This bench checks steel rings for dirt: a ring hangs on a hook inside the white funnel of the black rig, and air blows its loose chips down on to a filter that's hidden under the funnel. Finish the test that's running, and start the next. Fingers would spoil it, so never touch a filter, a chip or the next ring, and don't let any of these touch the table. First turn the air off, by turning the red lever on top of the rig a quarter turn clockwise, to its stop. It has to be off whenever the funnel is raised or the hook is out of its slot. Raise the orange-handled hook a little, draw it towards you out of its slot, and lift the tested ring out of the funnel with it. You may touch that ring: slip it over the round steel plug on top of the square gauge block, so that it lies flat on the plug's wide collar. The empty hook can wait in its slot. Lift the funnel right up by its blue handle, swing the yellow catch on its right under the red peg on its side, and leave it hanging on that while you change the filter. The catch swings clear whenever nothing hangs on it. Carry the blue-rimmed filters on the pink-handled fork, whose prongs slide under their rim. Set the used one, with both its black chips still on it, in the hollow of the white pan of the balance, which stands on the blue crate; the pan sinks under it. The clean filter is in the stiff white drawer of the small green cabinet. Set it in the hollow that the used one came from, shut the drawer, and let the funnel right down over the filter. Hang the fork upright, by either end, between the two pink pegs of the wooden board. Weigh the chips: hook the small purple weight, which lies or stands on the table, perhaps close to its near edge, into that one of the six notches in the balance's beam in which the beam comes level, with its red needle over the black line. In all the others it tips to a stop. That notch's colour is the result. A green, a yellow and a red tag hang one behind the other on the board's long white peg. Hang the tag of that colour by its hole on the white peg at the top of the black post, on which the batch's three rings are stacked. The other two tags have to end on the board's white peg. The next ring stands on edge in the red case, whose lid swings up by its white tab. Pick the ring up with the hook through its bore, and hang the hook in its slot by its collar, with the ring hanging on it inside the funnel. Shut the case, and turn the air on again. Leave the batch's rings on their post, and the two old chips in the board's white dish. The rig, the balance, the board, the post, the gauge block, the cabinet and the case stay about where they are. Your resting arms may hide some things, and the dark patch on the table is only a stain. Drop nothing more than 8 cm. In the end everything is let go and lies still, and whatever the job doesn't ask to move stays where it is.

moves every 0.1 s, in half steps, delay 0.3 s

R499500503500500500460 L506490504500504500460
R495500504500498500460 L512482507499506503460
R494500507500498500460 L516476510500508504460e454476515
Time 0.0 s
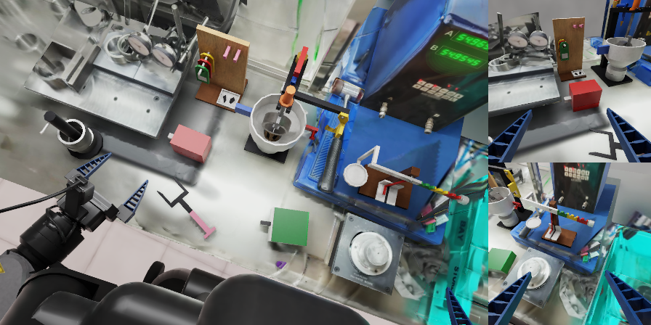C575 R616653232498560580600498504101e575628130 L447680295557526578581499442101e415647178

R494498507500498500460 L516474510502508504477e450474517
R494498507500498500460 L517478508499508503489
R494498507500498500462 L517478508499508503500
R495500509503498501478 L515478508500508504500
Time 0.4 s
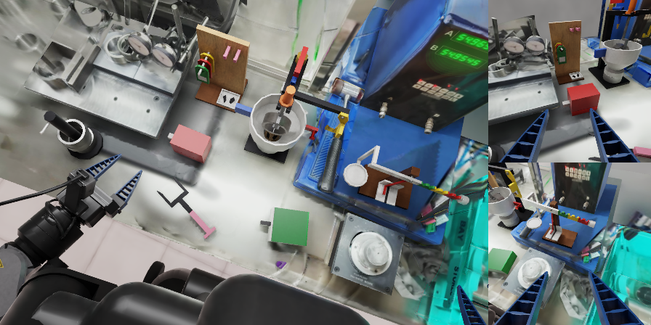C575 R615653233498560580600498504046e575628130 L449677297560527576579500438051e410645180

R495500509 L513476509502508504500
R494498507 L513476509502508504500
R494498507 L514476511502508504500
R494500507500498500500 L516474510502508504500
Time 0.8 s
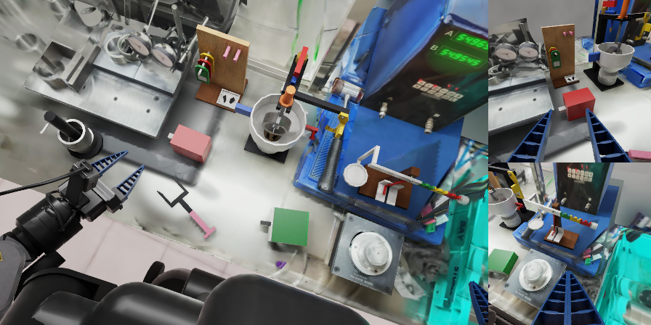C575 R614653234497560580600498505000e576628130 L453672298563528572575500434045e403642184

R494500507 L516474510500508504500
R494500507 L516474510500508504500
R494498507500498500500 L514474511502508504500
R494498507 L514476511502508504500
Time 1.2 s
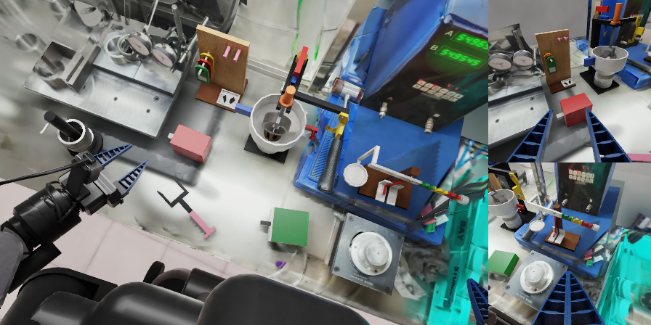C575 R613653236496559580600499506000e577628131 L456667300567530568571501430045e396639189

R494498507500496500500 L514476511502508504500
R494500507 L516474510502508504500
R496500506 L516474510502508504500
R496500506 L516474510502508504500
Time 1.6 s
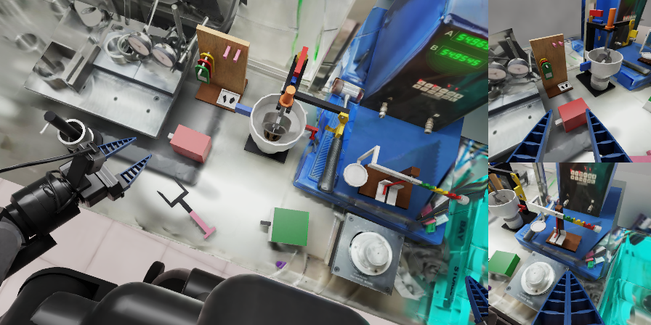C575 R612652237495560580600498508000e578628131 L459662302570532564567502426045e391636196

R494500507501498502500 L516476510501508502500
R493498508 L516476510502508504500
R495498509 L514476511502508504500
R495498509502498499500 L514474511502508504500
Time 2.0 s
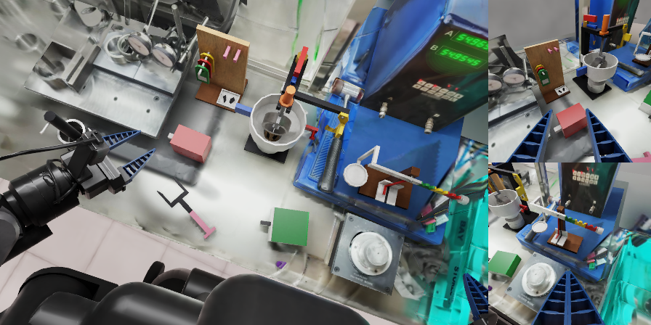C575 R611652238494559580600499508000e578628131 L462658304572533561563503423045e386633201

R494500507 L514476511499508503500
R494500507 L514478511499508503500
R494500507500498500500 L514478511502508504500
R494498507 L516476510502510504500
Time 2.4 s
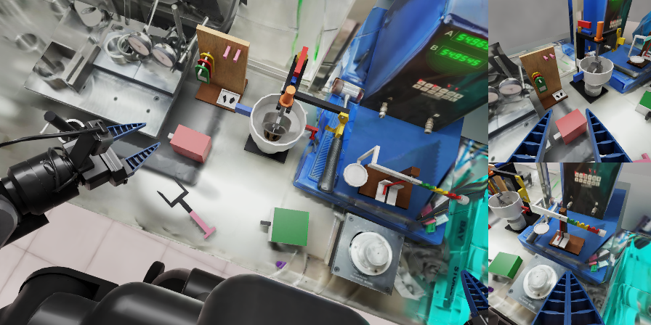C575 R610652239493559581600499509000e579628132 L465653306576535556558504419045e382630210

R494498507501498502500 L517476512499510503500
R494500507 L515476513501508502500
R494500507500498500500 L515478513501508502500
R496498506 L517478512499508503500
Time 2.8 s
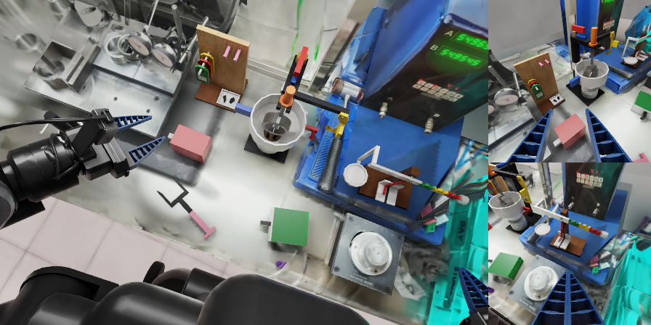C575 R609652241492559581599499510000e580628132 L469648308578536550553504415045e380627218

R494498507500498500500 L517478512502508504500
R493498510503496501500 L517478512502510504500
R492500511 L517478512499510503500
R493498510 L518480511501510502500
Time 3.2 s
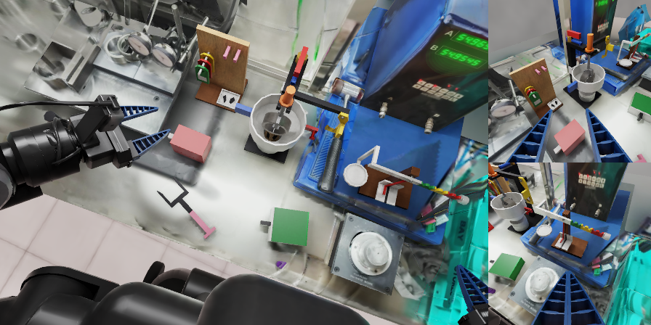C575 R609652242491559580599500511000e581628133 L472644310581538546547505412045e378624226

R492498511500498500500 L518482511501510502500
R492498511 L518482511499510503500
R488498517500494500500 L519484513499510503500
R484498523501492502500 L521486512499512503500
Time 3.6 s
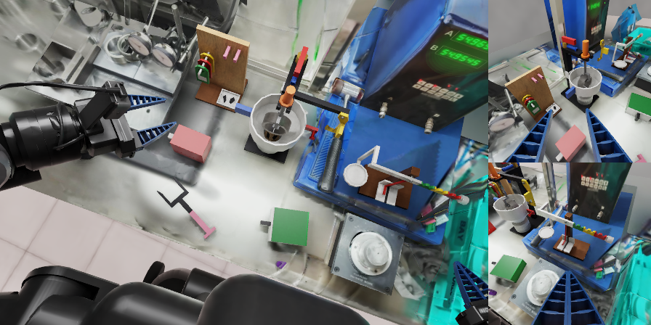C575 R607652244489558581599500513000e582628134 L476640312583539540541506409045e378620235

R483498525503494501500 L521486512498512501500
R483498525503494501500 L522484514498512501500
R481498525501494502500 L522486514499512503500
R481496525501494502500 L521486512501510502500
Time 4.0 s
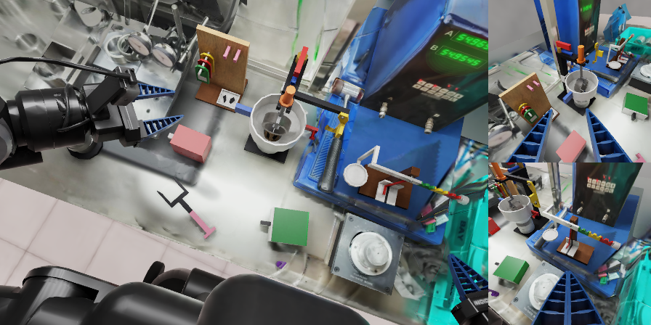C575 R605651248486557581599501517000e585627135 L480637315586540532533505406045e379616243

R481498525503492501500 L521488512500512500500
R481498525503492501500 L522490514498514501500
R482498524501494502500 L523492516498512501500
R484498523501494502500 L525492515499512503500
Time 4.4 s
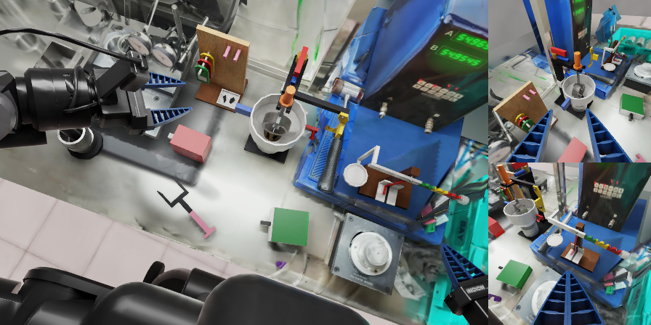C575 R601651252482556581598502521000e589627137 L484634317587541526526505404045e381612251

R482498524503494501500 L524494513499514503500
R482496524503494501500 L525494515500514500500
R481498525501494502500 L526496514499512498500
R481498525501494502500 L528496513499514498500
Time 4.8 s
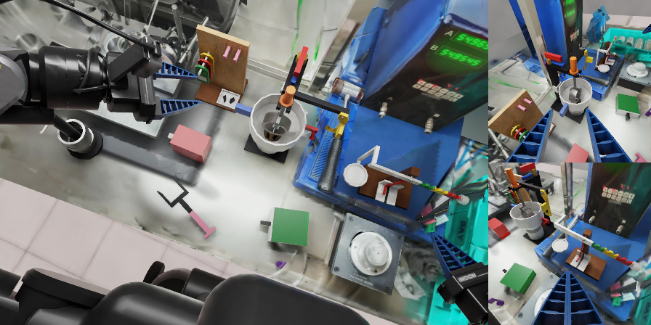C575 R598651257478555580597502525000e592626140 L489633320589542517516504401045e385608260

R482498524500494500500 L526500514500514500500
R482496524502494499500 L526500514500514500500
R481496525503494501500 L528502513497514499500
R481498525501494502500 L528502513497514499500
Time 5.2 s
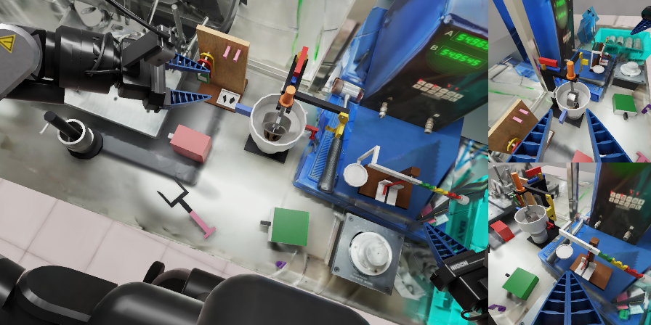C575 R594650261474554580596503529000e596625144 L494633322590543507507503400045e390611268

R482498524 L526504514499514498500
R485498525500496500500 L526504514499514498500
R481498525502494499500 L526504514499514498500
R482498524503494501500 L528502513499514498500
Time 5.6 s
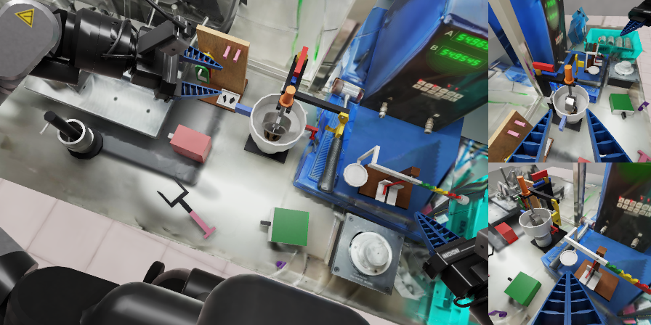C575 R591650266471553579595504532000e600624147 L499634325590543497496502400045e398616277

R482498524 L527504511497514499500
R485498525500496500500 L526506512497514499500
R482498524500494500500 L526506514499514498500
R482498524 L526504514500514500500
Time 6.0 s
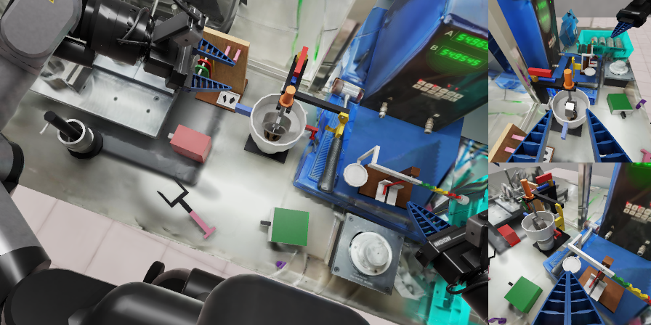C575 R587649271468552579593504535000e604621152 L504635328590542488486501401045e407620284

R482498524500496500500 L528504513498514501500e555482527
R482498522500494500500 L528504513497514499500e558476526
R485498525 L517502508498506501500
R485498525500496500500 L507500501
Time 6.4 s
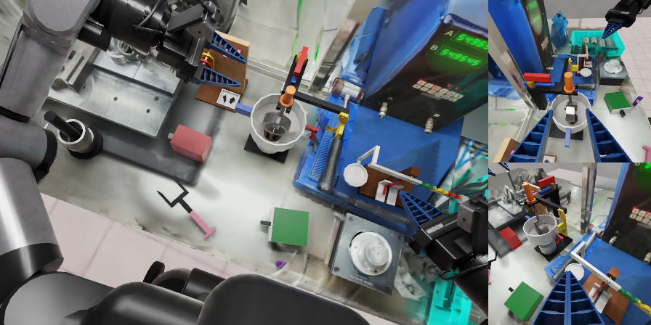C575 R583649277465552578592504539000e608618157 L509637331588541476474500403045e419620291

R482498524
R482498524500496500500
R482500524
R485498525500496500500 Le496484500
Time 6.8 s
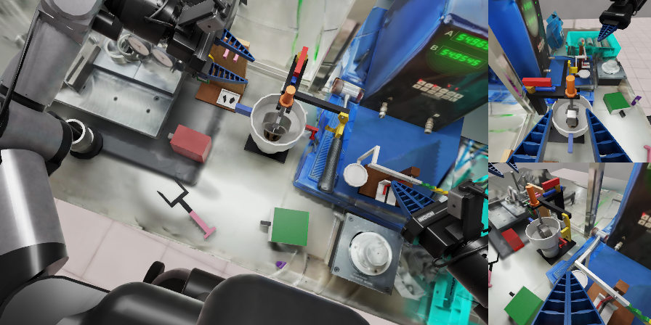C575 R580649282463552577591504541000e611613162 L512637331587541474471499404045e424617293

R484498523 Le496480500
R485498525
R484498523499496498500
R484500523
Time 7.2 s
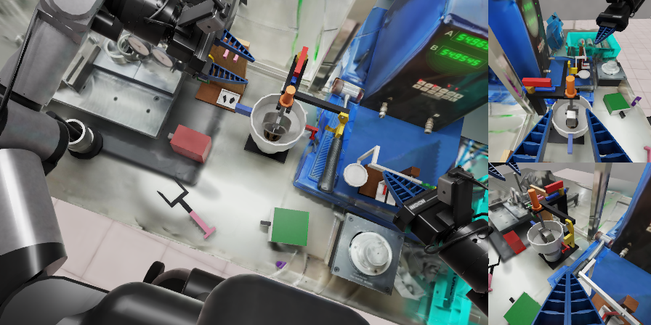C575 R576648287461552576590504543000e614607169 L511637332587541474472499404045e424616293

R485498525
R484498523
R487498524499498498500
R488498526500496496500 Le497482499
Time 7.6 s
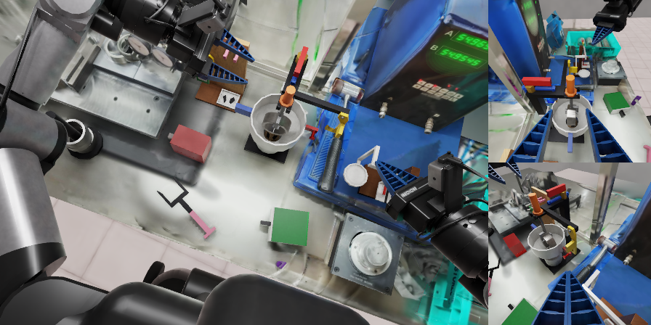C575 R573648291460552575589504545000e615600174 L511637331587541474471499404045e423615293

R481490531 Le497480499
R477484531
R480490527500498500500
R481494526
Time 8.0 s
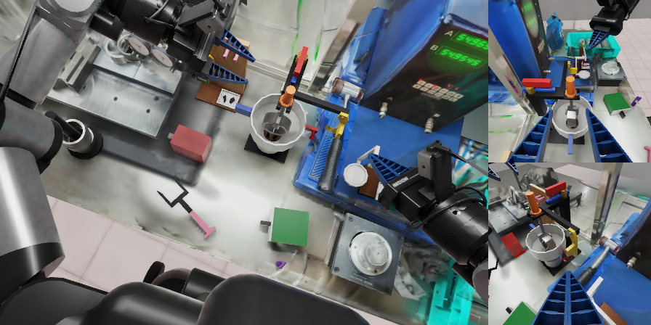C575 R571649295460554574589504545000e616597181 L512637331587541474471499404045e423614293

R480492527
R481494526502498499500
R481494526
R481494526500498500500
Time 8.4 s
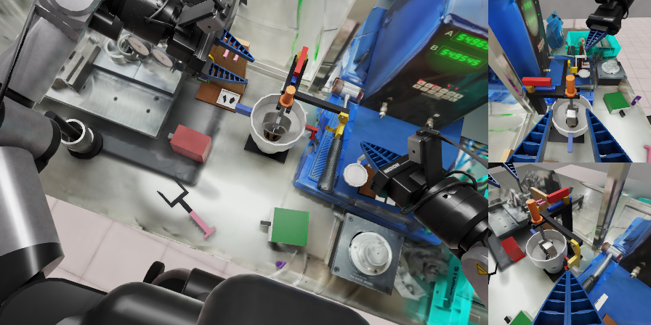C575 R567648301460554574589503546000e617606187 L511637331587541474471499404045e423613293

R481496525 Le500484500
R481496526500498500500 Le500484500
R483496525
R483496525499498498500
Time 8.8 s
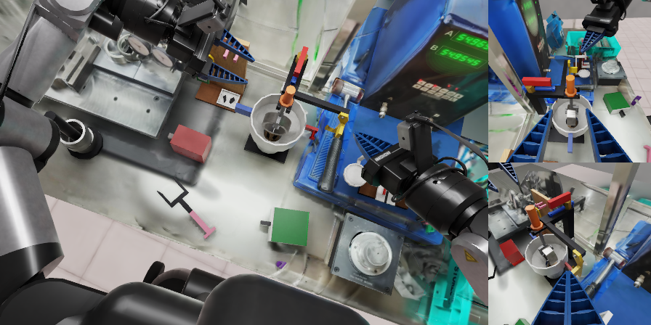C575 R564647306459555573588503547000e617612194 L512637331587541474471499404045e423613293

R481496525
R481494525
R481496526499500498500
R483498525
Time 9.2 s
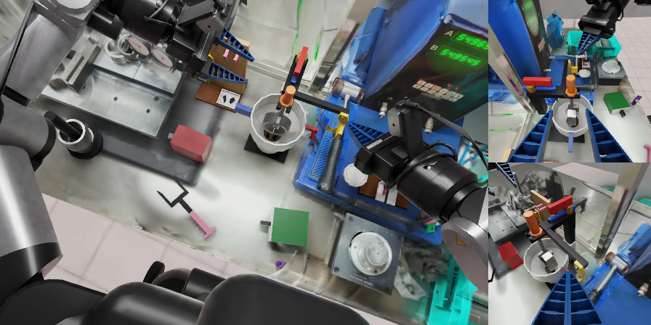C575 R560647311459556572588502548000e616616202 L511637331587541474472499404045e422611293

R481496525
R482498524497500499500
R481498525 Le500486500
R481494526 Le500484500
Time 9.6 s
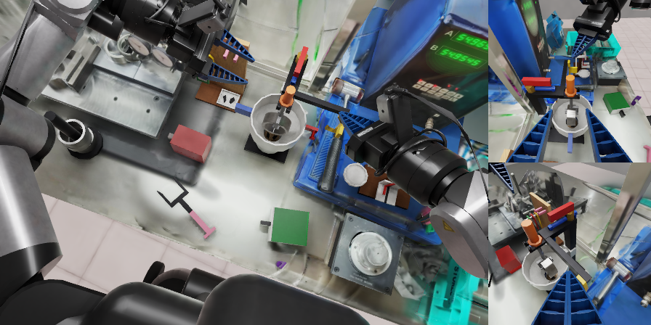C575 R557647316460557572588501548000e614618209 L511637331587541474472499404045e422611293

R483498525499498498500
R483498525
R481496525
R481498525497500499500
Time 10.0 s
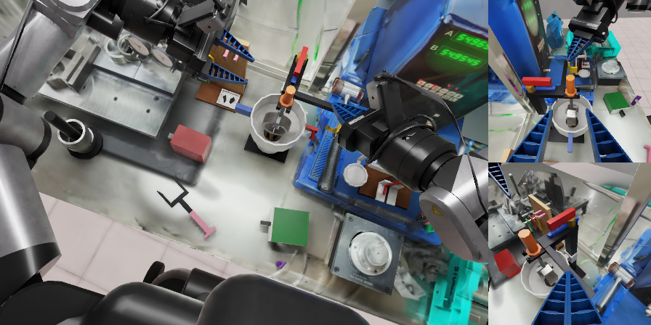C575 R554647321460558571588501548000e612620216 L511637332587541474472499404045e422609293

R482498524
R482496524
R490498516
R489500514499500498500
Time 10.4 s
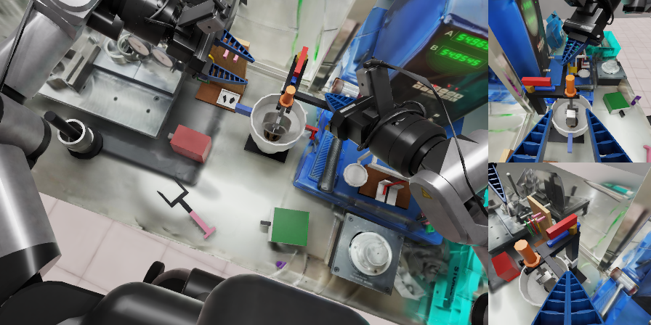C575 R550646326461559570588501548000e609621222 L511637331587541474471499404045e422609293

R488500517
R486498518
R490498516
R489498514499498498500 Le503488501
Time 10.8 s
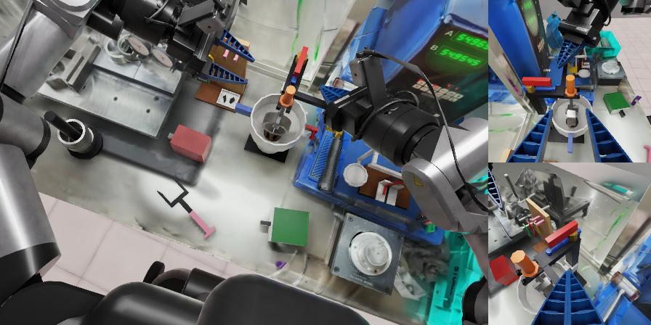C575 R548646329461560570588500548000e607621226 L511637331587541474472499404045e422609293

R490500511 Le503486501
R490500511
R492500511
R493498510
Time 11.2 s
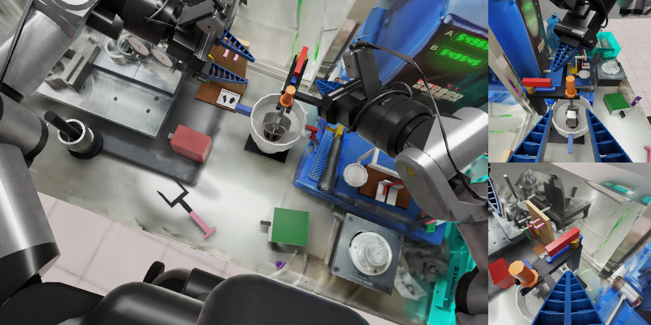C575 R546646332461560570587500549000e605621229 L512637331587541474472499404045e422608293

R493500510
R494500507499500498500
R494500507
R494498507
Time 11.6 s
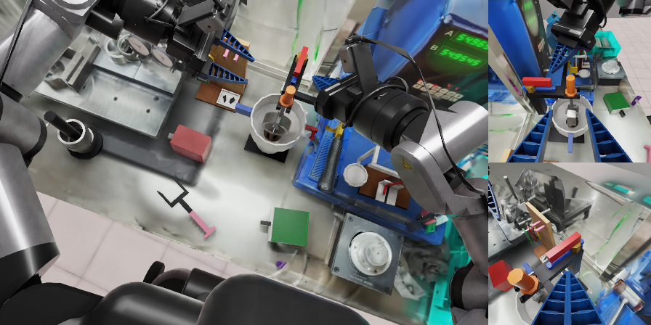C575 R545646334461560570587500549000e603621231 L511637331587541474472499404045e422607293

R494500507
R495500504
R495500504
R496500506
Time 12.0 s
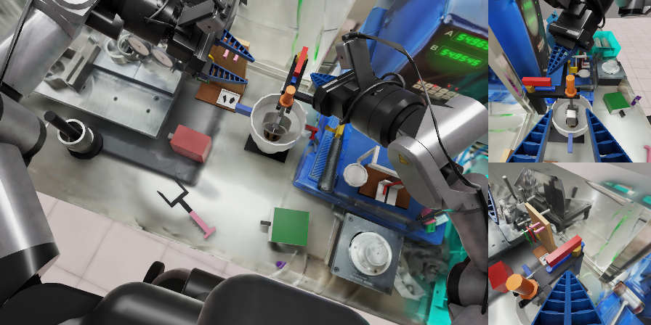C575 R544646336462561569587500549000e602621233 L511637331587541474472499404045e422607293

R494500507
R494502507497500499500
R495502504
R494498505 Le503488501
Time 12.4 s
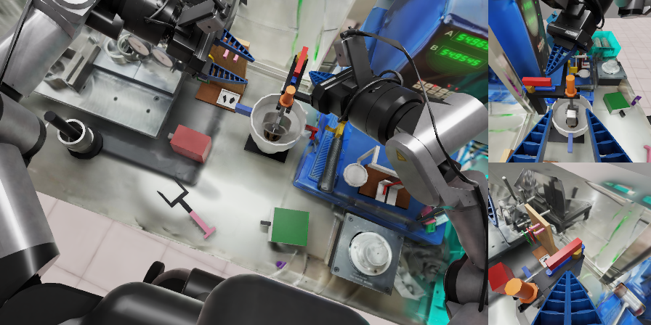C575 R543646336462561569587500549000e601621234 L511637331587541474472499404045e422607293

R494500505 Le503488501
R495500504
hold
hold
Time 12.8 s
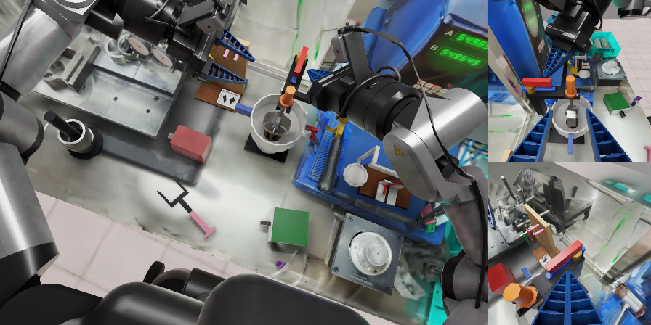C575 R542646338462562569587500549000e600621235 L511637331587541474472499404045e422606293

hold
hold
hold
hold
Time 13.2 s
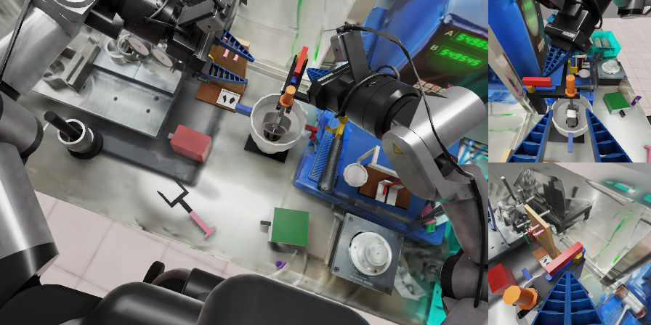C575 R542646338462562569587500549000e600621236 L511637331587541474472499404045e422606293

R490498502
R483496506
R477496507500504500500
R477498507500508500500
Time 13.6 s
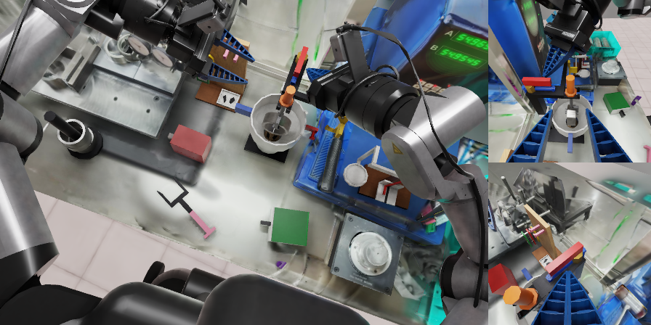C575 R542646338462562569587500549000e599621236 L511637331587541474472499404045e422606293

R471500505502510499500
R471498505502512499500
R469498505500512500500
R471498509500512500500
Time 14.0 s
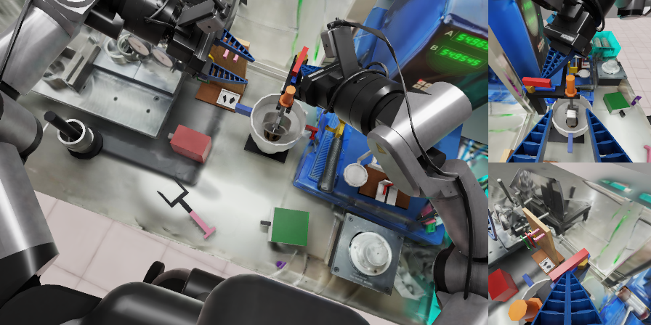C575 R538645340467562571590499543000e596621240 L511637331587541474472499404045e422606293

R472498511500510500500
R475498514500510500500
R482498517500512500500
R482498519500514500500
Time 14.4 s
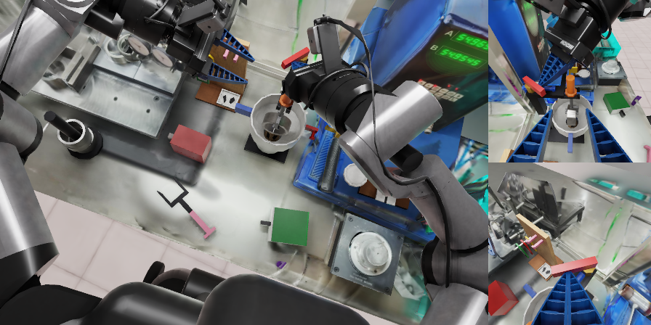C575 R533645342474562574594499534000e592621244 L511637331587541474472499404045e422606293

R485498520501514502500
R486498522501512502500
R492500517500510500500
R495498513500508500500
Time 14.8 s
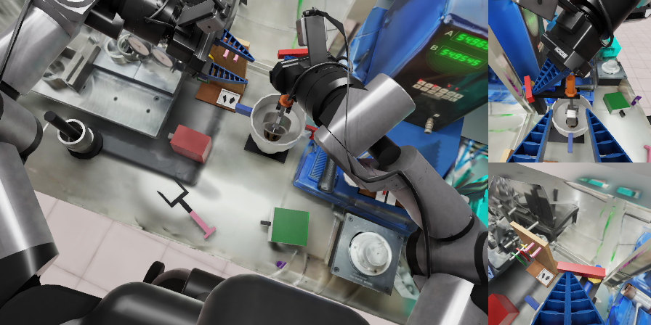C575 R530645346482562576597499524000e586621248 L511637331587541474472499404045e422606293

R499498512500506500500
R498498510500506500500
R498500505
Re503490501
